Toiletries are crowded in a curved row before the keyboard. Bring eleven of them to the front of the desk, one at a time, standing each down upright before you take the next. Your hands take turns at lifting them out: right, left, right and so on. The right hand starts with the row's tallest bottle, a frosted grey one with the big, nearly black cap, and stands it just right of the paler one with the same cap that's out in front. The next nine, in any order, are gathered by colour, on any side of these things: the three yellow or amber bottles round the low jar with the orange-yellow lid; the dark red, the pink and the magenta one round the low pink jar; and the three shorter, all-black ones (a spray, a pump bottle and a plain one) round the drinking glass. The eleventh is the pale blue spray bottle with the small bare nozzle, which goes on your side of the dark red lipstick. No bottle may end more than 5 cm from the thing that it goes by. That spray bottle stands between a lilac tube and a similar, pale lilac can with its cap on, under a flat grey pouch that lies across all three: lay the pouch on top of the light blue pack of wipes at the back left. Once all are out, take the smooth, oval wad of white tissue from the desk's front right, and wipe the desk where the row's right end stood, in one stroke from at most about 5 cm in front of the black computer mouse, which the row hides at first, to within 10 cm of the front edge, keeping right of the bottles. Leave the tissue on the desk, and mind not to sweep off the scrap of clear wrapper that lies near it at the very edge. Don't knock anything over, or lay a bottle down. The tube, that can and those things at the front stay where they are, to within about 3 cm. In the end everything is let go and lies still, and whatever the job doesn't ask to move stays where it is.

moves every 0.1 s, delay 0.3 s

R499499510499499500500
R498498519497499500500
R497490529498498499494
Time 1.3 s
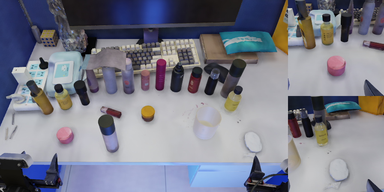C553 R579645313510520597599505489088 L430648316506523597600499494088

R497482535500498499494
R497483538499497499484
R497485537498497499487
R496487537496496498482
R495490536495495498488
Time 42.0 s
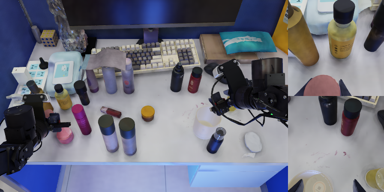C553 R549641360464569562586499551058 L423660356496555583600500504033

R497502527504498502500 L502499494
R497502524504499502500 L502491491
R498502519503499502500 L501485489
R499500514503499502500 L501486489
R499500510 L501489490
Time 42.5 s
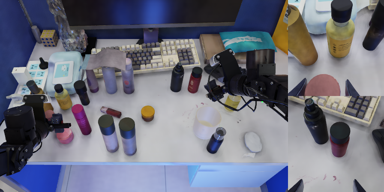C553 R548644374460564566585499553058 L424659354498555583600500503046

R499500508 L500491492
R498500507 L500492494
R498500507 L500492496
R498500506 L500493496
R499501505 L500493496
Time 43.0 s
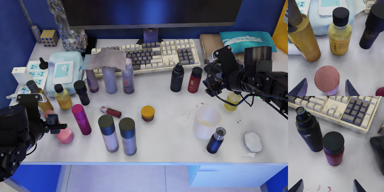C553 R548644378459562567585499553058 L424653350498556583600500503046

R499500505 L500493496
R499500504 L500494497
R499501502 L500496499
hold
hold
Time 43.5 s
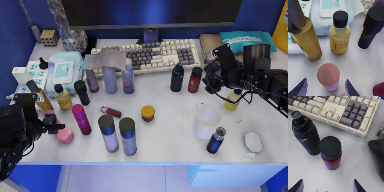C553 R548644380459561567585499553058 L424650349498556583600500503046

hold
hold
hold
hold
hold
R497506505
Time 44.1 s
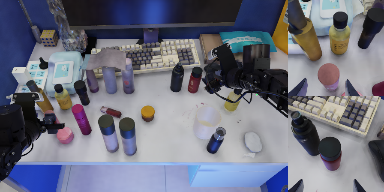C553 R548645380458562567585499553058 L424650349498556583600500503046

R494512509
R490520513
R488522517
R488521519
R488518520
R490514518
R491512516
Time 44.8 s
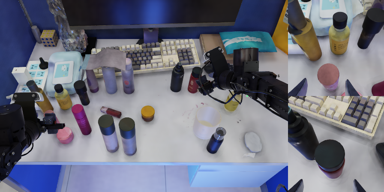C553 R543655387457562566584500554058 L424650349498556583600500503046

R495506510
R497504508
R497503508
R498503506501501500460
R499501502501501500460
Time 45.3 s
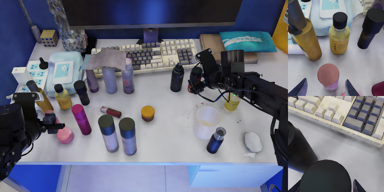C553 R540660392457562566584500554058 L424650349498556583600500503046

R500498502501501500460
R500498501501501500462
R500492501501501500462
R500486500501501500462
R500483497
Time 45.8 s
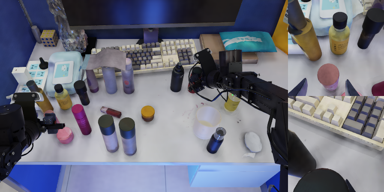C553 R539661393457562566584500554039 L424650349498556583600500503046

R499479495
R498482497
R498489499
R500495499
R500495500
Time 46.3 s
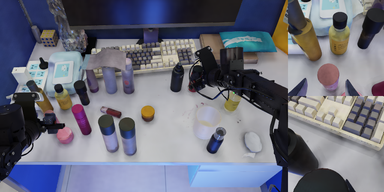C553 R539657392458561567584500554039 L424650349498556583600500503046

R500494500
R500494500
R500495500
R500496500
hold
hold
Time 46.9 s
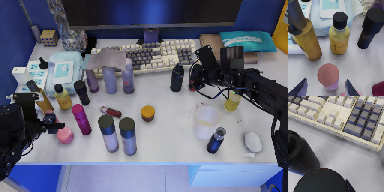C553 R539656392458561567585499553039 L424650349498556583600500503046

hold
R497494493
R494488485500501500490
R487482480
R482481477501502500490
R478485478500503500490
R475486481500504500490
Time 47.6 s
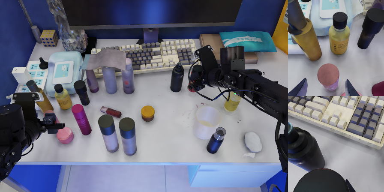C553 R537652387459561567585499553039 L424650349498556583600500503046

R474485484500504500490
R473486485500504500490
R473488485499504500490
R473489485499504500490
R472489486499504500490
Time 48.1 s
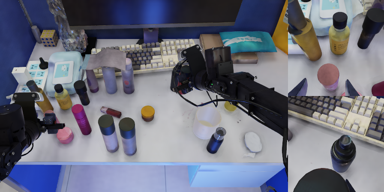C553 R524643379461560570587498550039 L424650349498556583600500503046

R472487488500505500490
R471486488500505500490
R472486488500505500490
R472487488500505499490
R472487488500505499490
